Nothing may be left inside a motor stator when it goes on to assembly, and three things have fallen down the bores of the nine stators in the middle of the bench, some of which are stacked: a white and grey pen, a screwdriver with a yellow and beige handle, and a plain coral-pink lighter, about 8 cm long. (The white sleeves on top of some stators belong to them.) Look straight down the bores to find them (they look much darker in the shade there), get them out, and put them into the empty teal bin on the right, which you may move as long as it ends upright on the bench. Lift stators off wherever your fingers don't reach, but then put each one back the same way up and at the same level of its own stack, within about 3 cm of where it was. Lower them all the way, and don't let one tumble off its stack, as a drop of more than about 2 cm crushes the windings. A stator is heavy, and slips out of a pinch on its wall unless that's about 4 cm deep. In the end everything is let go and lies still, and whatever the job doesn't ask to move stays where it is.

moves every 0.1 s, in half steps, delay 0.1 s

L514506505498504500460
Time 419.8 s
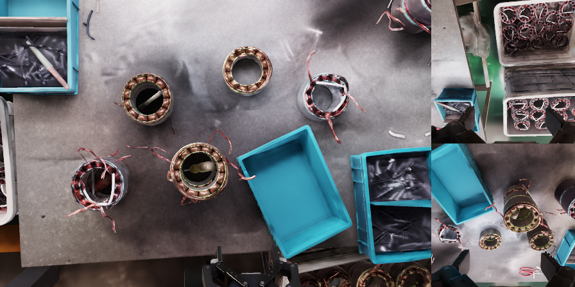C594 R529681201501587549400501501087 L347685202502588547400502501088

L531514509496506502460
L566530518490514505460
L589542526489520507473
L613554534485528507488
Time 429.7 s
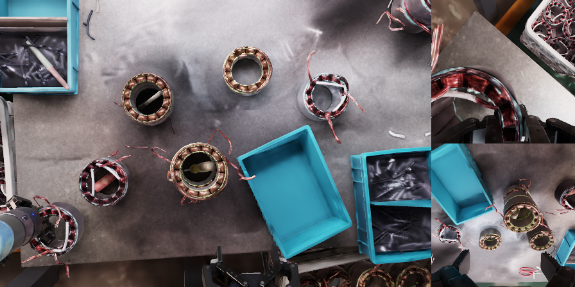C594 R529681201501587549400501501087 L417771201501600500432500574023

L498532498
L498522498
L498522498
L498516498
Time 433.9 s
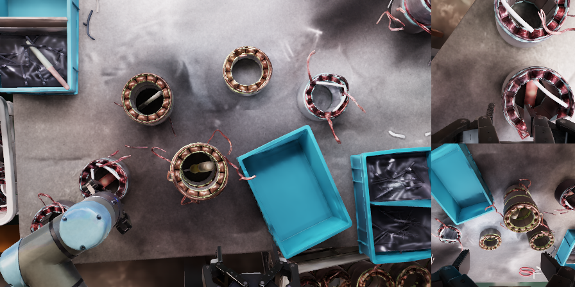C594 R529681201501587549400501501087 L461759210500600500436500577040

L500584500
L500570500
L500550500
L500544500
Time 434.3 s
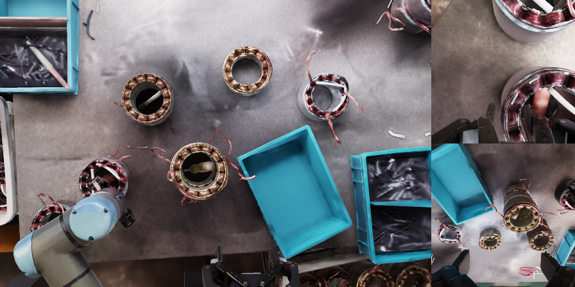C594 R529681201501587549400501501087 L461774211500600500436500577040

L500524500
L500512500
L500500500500500500460
L500500500500500500460
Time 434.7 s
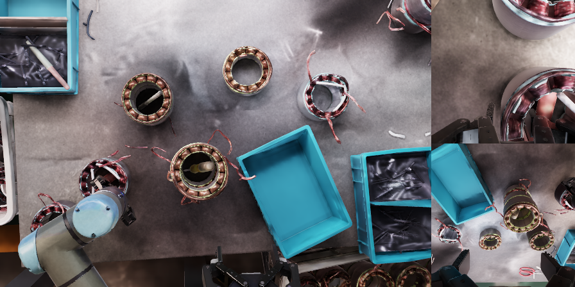C594 R529681201501587549400501501087 L461778211500600500436500577040

L500500500500500500461
L500500500500500498475
L500500500500500498479
L500500500500500500478
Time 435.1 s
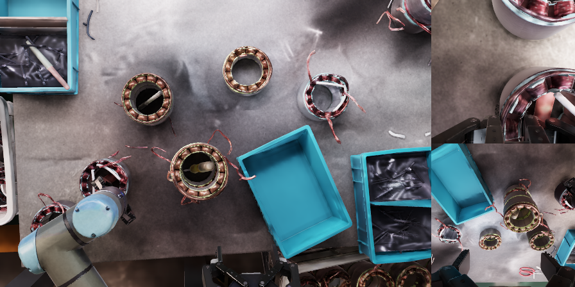C594 R529681201501587549400501501087 L461778211500600500436500577022

L500500500500500500478
L498500500
L500496500
L498494500
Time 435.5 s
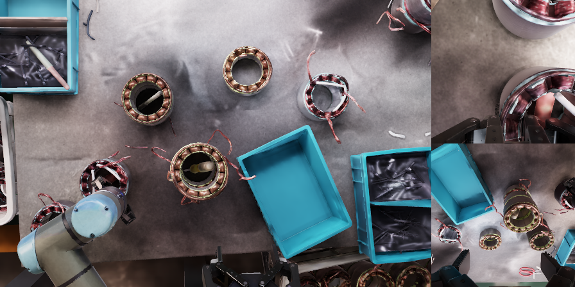C594 R529681201501587549400501501087 L461778211500600500436500577022

L498492500
L500492500
L502490502
L502488502
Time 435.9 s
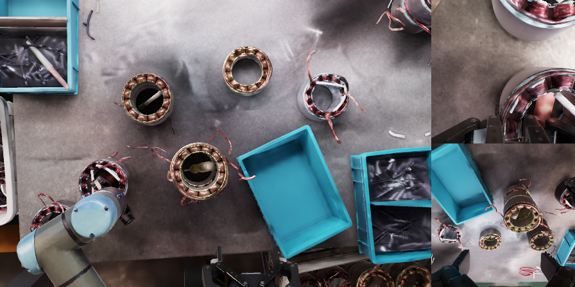C594 R529681201501587549400501501087 L461778210500600499436500577022

L502486502
L504486504
L504486504
L504486504
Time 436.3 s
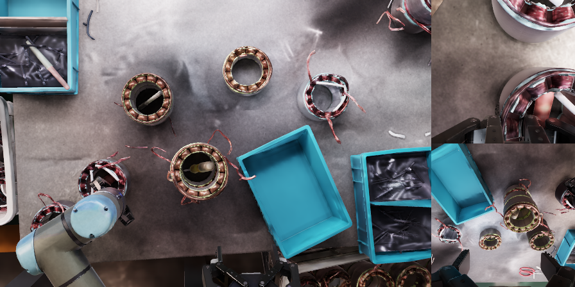C594 R529681201501587549400501501087 L460777210500600499436500577022

L504484504
L505484506
L505482506
L505480506
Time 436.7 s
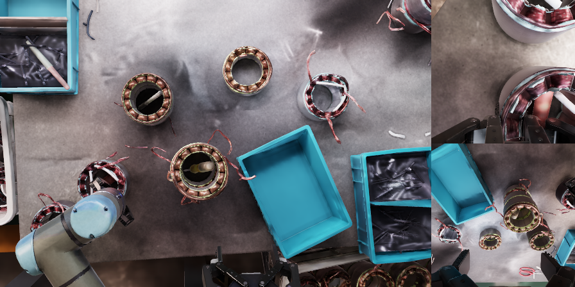C594 R529681201501587549400501501087 L460777210499600499436500577022

L505476506
L506472505
L506468505
L505466506
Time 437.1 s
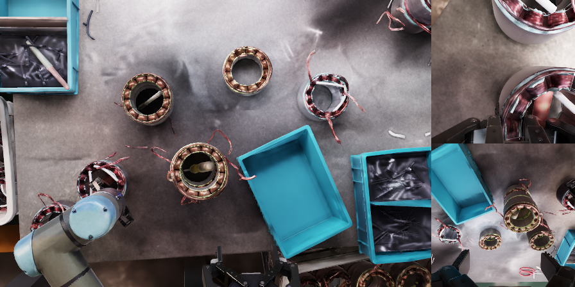C594 R529681201501587549400501501087 L460774210499600499436500577022

L505460506
L504454504
L505452506
L504458504
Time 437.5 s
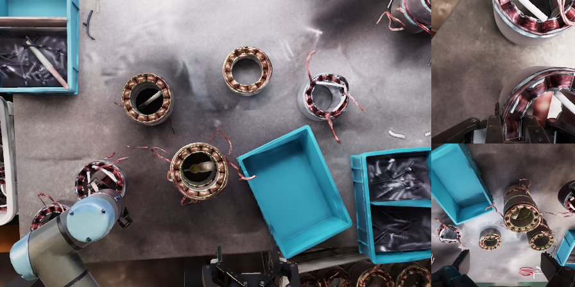C594 R529681201501587549400501501087 L460769210499600499436500577022

L506472505
L505482506
L505488506
L504490504
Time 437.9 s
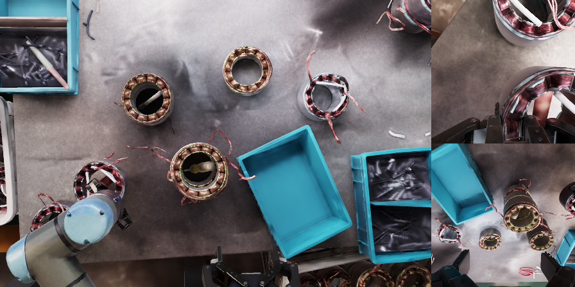C594 R529681201501587549400501501087 L460766210500600499436501577022

L504490504
L502490504
L502492504
L502494504
L502496502
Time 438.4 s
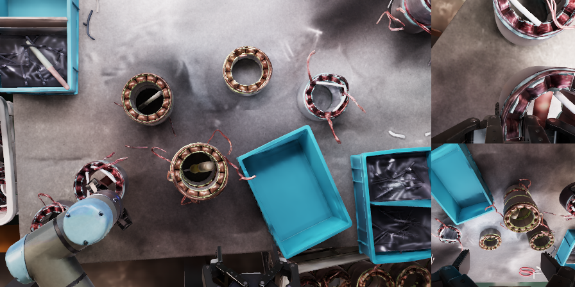C594 R529681201501587549400501501087 L461765210500600499436501577022

hold
hold
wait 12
L500490500
L500482500
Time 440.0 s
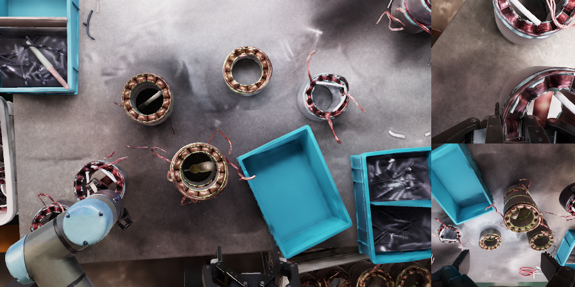C594 R529681201501587549400501501087 L461764210500600500436500577022

R495496514504500500460 L500462500
R488490529510498497460 L500452500
R473478561522496496460 L498430500
R463468580530494495464 L498420500
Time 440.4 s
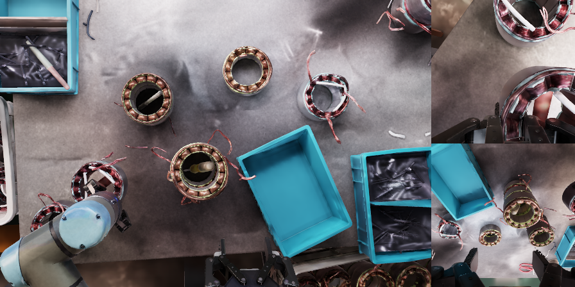C594 R528679205502585553400502500062 L461757210500600500436500577022

R445450607542496500480 L494402499
R434438618548496502487 L492394499
R426424623553498509500 L488386497
R428416619555500513500 L486384497
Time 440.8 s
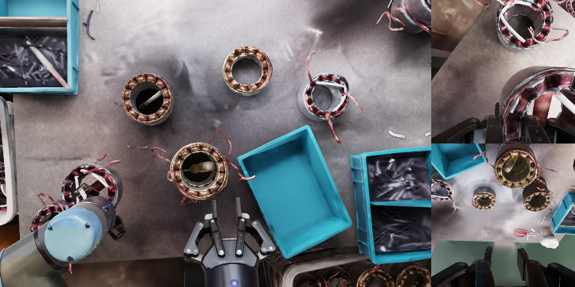C594 R518669224501567574400502499034 L460740210500600500436500577022

R435410610556502519500 L482384496
R441408603556502523500 L480386496
R456410592555502529500 L477386494
R465410585555502533500 L475388494
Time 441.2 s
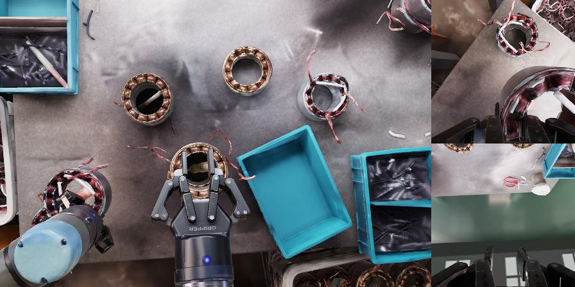C594 R506652244495537593400491499034 L456719209500600500436500577022

R478414576555502537500 L471386492
R486416571555500537500 L469388493
R497426562556498541500 L469388493
R503432556556494543500 L469388493
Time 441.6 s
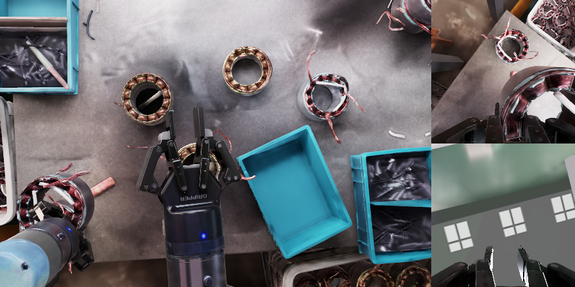C594 R503636257492500600405470492034 L451698207500600500436500577022

R506448544556488545500 L467388493
R505456538558484545500 L467388491
R492476523558474547500 L467388491
R481488514558468547500 L469388491
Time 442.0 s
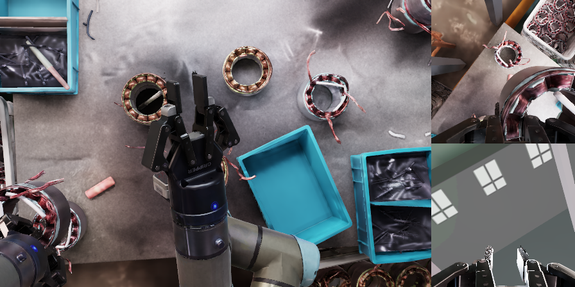C594 R503627265490462592418451470034 L446677206500600500436500577022

R455512494556456543500 L469392493
R438526481556450541500 L471394494
R410546462553440536500 L473406494
R395554451549436534500 L476412496
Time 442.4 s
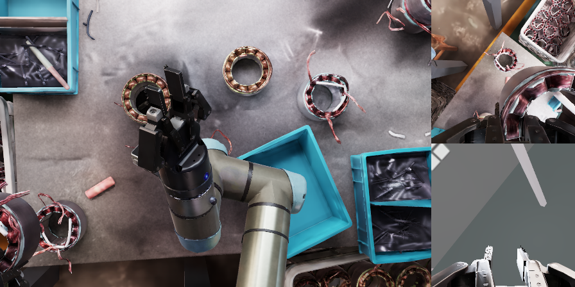C594 R495628264482428567447449432034 L440657204501600500436500577022

R378560436544434526500 L480432496
R373562429540434523500 L484442497
R371564419536436517500 L490462499
R372564415531436515500 L494472501
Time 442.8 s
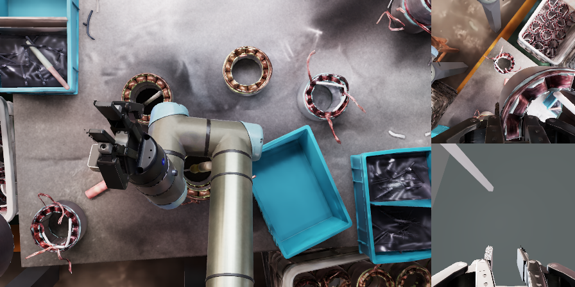C594 R473639252475410535488467406034 L436643203501600500436500577022

R376560408527440512500 L498490502
R379560406525440510500
R383558400523444508500 L502504504
R387556397523444508500 L502504504
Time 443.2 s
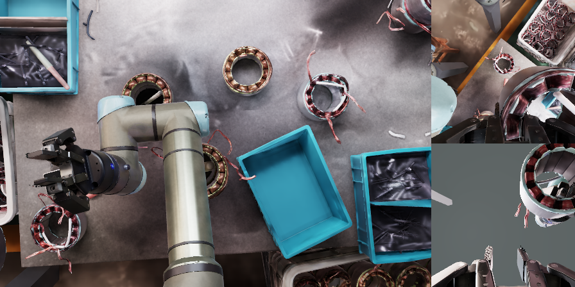C594 R450650235473404508527485405034 L435640202501600500436500577022

R406548406521452506500
R421542419518458504500
R447530440512472503500
R460522457508478503500
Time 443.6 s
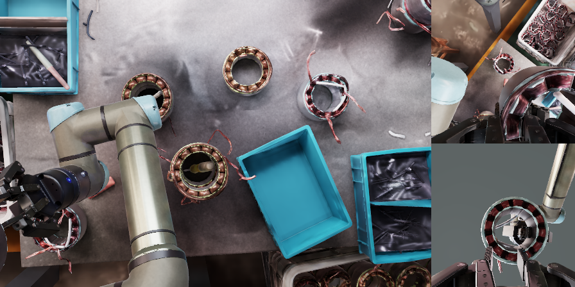C594 R434658218477403488554498416034 L435641203500600500436500577022

R482510479502490502500
R491506493
hold
hold
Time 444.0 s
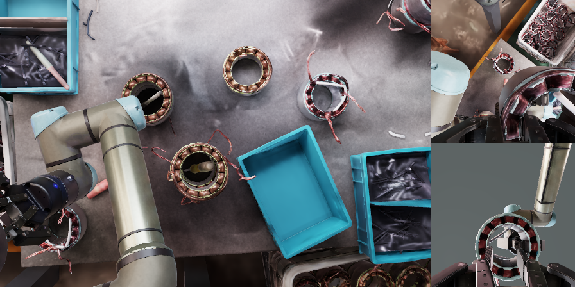C594 R430660214479403485560500420034 L435641203500600500436500577022

hold
R499498516494502499508
R501496532490504497508
R502496568478508496508
R504496594469510495500
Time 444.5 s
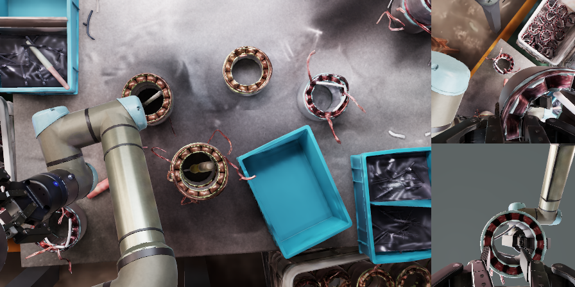C594 R430660218478403489559496419042 L435641203500600500436500577022

R505492630455514492500 L492504503
R509488650449518488500 L484510505
R514486663443520487500 L471518513
R518486665443522487500 L461522517
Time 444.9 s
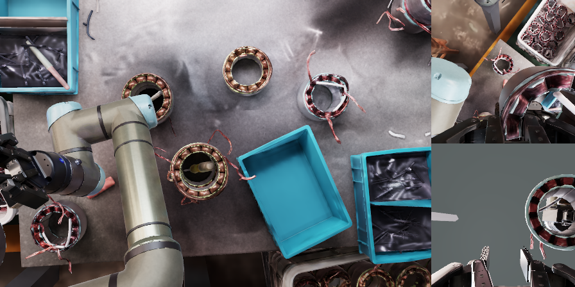C594 R431658241473406519550469419042 L434642204500600500436500577022

R524480663440522485500 L444530525
R528476660439524485500 L436536528
R533476652434524482500 L423546533
R536478643430526480500 L419552537
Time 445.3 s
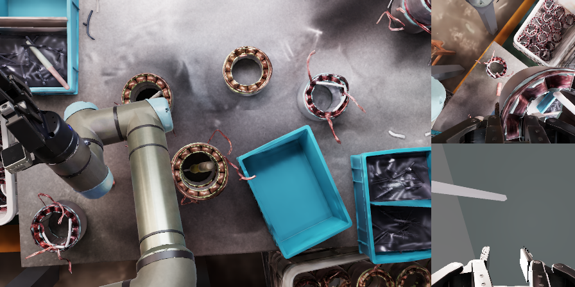C594 R435655272470423557535436432042 L424648208500600499436500577022

R540486617430524478500 L419562537
R540492593432522478500 L427566534
R537508555432518476500 L438576531
R533520531431516474500 L444578529
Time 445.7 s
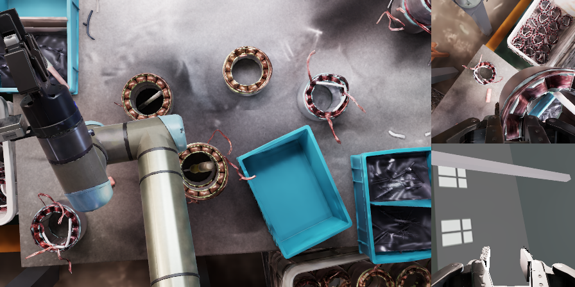C594 R441654293472461588515408464042 L410660215500600499436501577022

R528546496431512472500 L458586526
R524564476431510472500 L464590521
R519594444429504472500 L477600518
R514612427429502472500 L483604515
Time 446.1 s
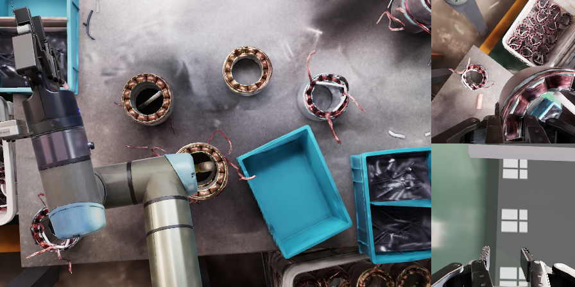C594 R446663292476508597497400507042 L402676220500600499436501577022

R506628407433498474500 L491610513
R502630403437496473500 L495610512
R499632400442494477500 L497612512
R499630400446492479500 L499612512
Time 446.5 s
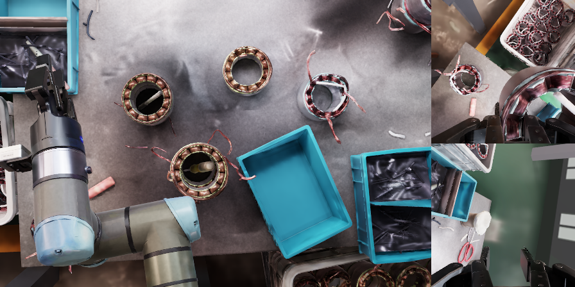C594 R447686276480551584480414547042 L401697222500600499436501577022

R499630398448492480500 L497614512
R499628396450490480500 L499616512
R499624394450490482500 L497614512
R501624392450490482500 L499612512
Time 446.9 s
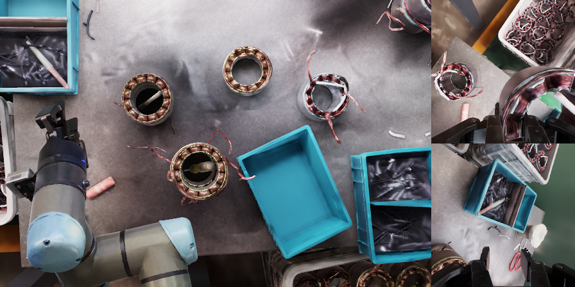C594 R447710258485578561467438571042 L400718225500600500436500577022

R501622390450490484500 L499602510
R502620385450490484500 L499594510
R502614383450490484500 L499576508
R504612383450488484500 L499566508
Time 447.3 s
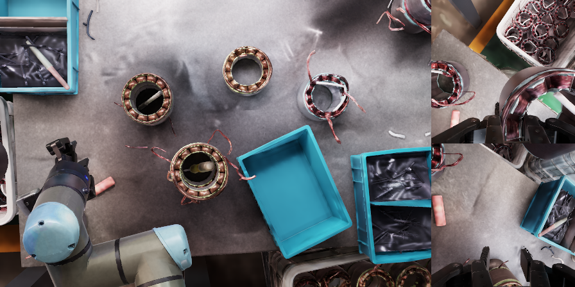C594 R447733237491594533457467584042 L400736227500600500436500577022

R505598395457490486500 L498546504
R506584407463492487500 L498534502
R502556434473494490500 L500516502
R504540451479496494500 L500508500
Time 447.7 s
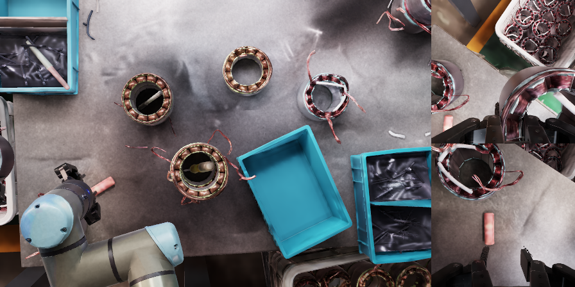C594 R448749219498600507450493587042 L400744227500600500436500577022

R502518478490498497500
R501508490
hold
hold
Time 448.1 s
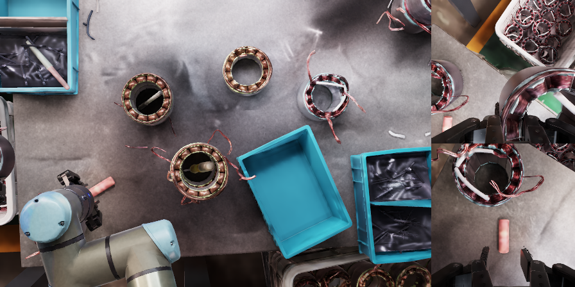C594 R449753214500600500449500586042 L400745227500600500436501577022

hold
R500518502
R500536502
R502574504500498500500
R504596504500496500500
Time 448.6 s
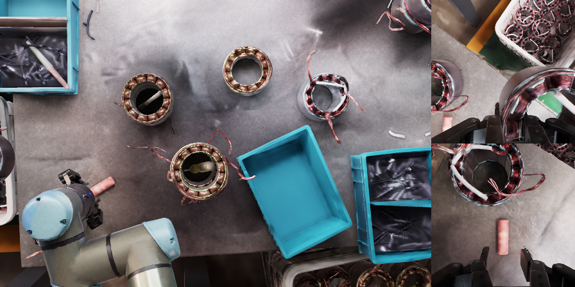C594 R449759215500600500449500586042 L400745227500600500436500577022

R504608504
R502602502
R502582500
R502564500
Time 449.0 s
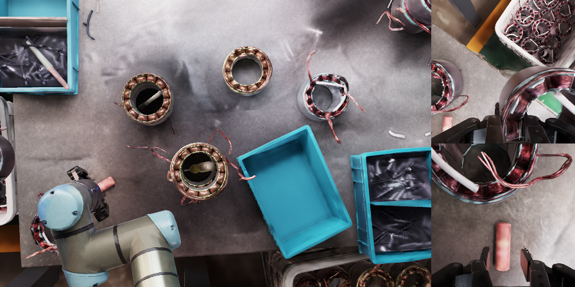C594 R449775216500600500448500585042 L400744227500600500436500577022

R502544500
R502538500
R502520498
R502510498
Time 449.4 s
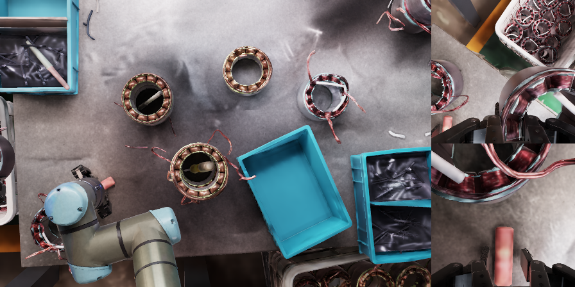C594 R449783216500600500448500585042 L400744227500600500436500577022

R502500498500500500460
R502500500500500500460
R502500500500500500460
R500498500500500500476
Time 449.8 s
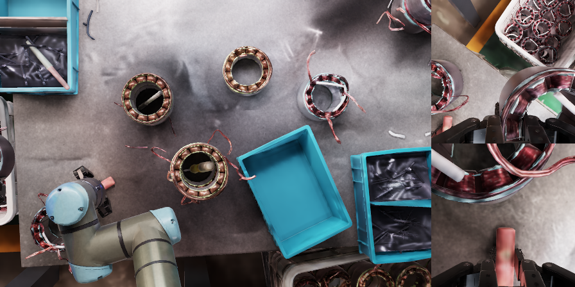C594 R449784215500600500448500585023 L400744227500600500436500577022

R500498500500500500479
R500498500500500500479
R500500502500500500479
hold
R500482500
R500464500
R508432495
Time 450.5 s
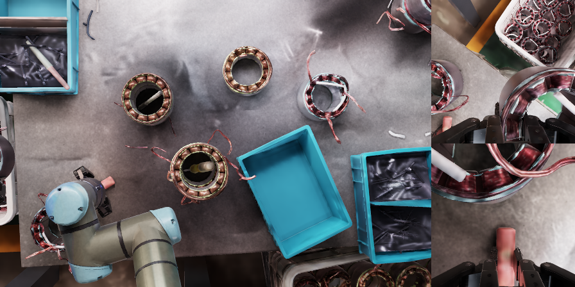C594 R449782215500600500448500585021 L400744227500600500436500577022

R515418493
R535390483
R546376478500498502490
R568376470500488502490 L512500497
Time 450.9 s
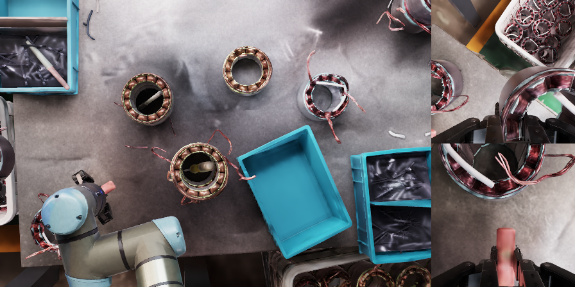C594 R453766213500600499448501585021 L400744227500600500436500577022

R577392467500480500490 L524500494
R603420461500464500490 L547502488
R621440455500454500490 L563504485
R636458452500444500490 L588506478500502502490
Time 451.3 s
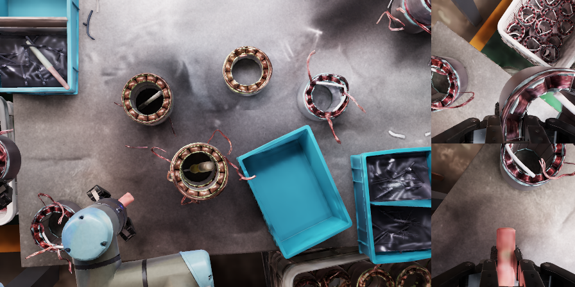C594 R469748207500600500435500576021 L405745226500600500436500577022

R636462450500442500490 L600508473
R641468454500442500490 L610508470
R643472458500442500490 L608510471
R644482468500446500490 L612508472
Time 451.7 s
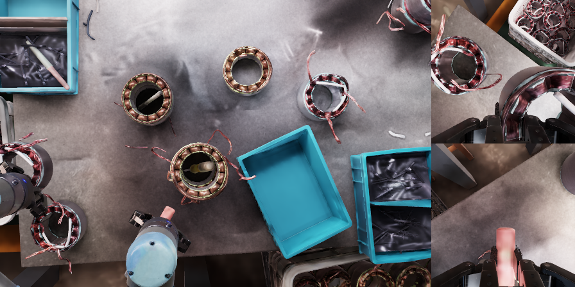C594 R494740199500600500412500548021 L423746221500600500437500578022

R642488474500448500490 L610508470
R645500485500452500490 L612508470
R644508494500452500490 L610508470
R647520505500456500490 L602518473
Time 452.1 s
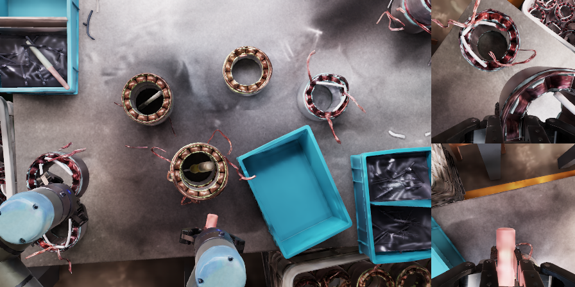C594 R521738195500600500401500517021 L443747215500600500437500578022

R648526513500458502490 L590524476
R648530519500462502490 L565542482
R648530521500462500490 L549550488
R648532521500462500490 L525562492
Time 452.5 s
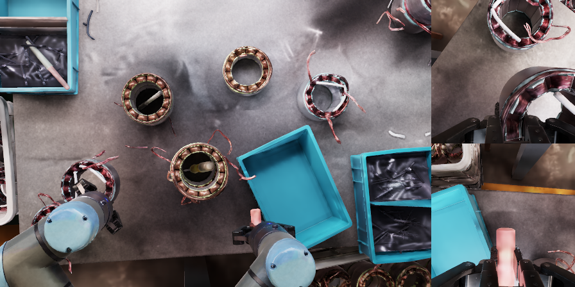C594 R548743197500600500400500490021 L458752211500600500437500578022

R648532521500462500490 L516564495
R640530520500466500490 L504560498
R630528521500468500490 L502552500
R596522516500476500490 L500540498
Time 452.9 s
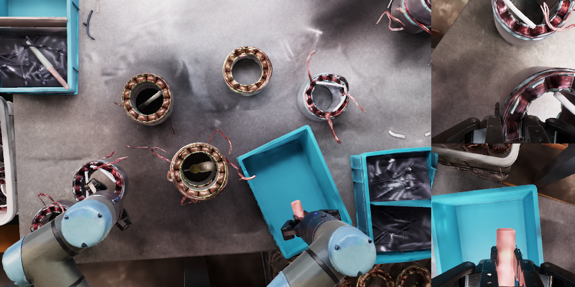C594 R577749201500600500406500466021 L461763211500600500437500578022

R569516510500482500490 L500530500
R528508504500492500490 L500518498
R514504503 L500510500
L498504500
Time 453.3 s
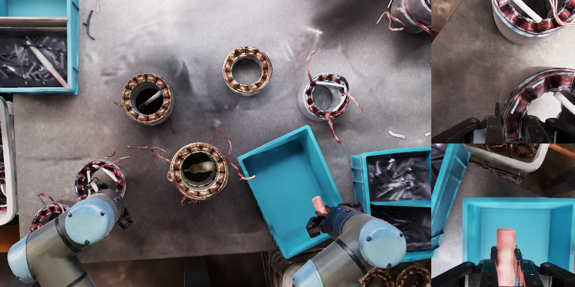C594 R585751202500600500409500458021 L461766211500600500437500578022

L500504500
hold
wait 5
R498514498 L500512500
R498530498 L500522500
